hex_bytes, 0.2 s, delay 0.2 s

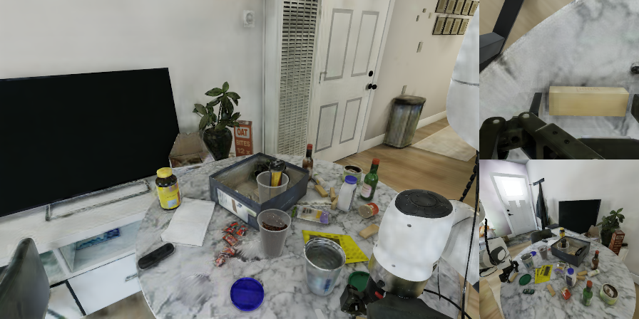R 282 569 293, 1 100 1, -96 1 28, 89. Camera 579, -1 44 90, 100 3 0

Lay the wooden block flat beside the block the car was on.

8037F6800800800800000
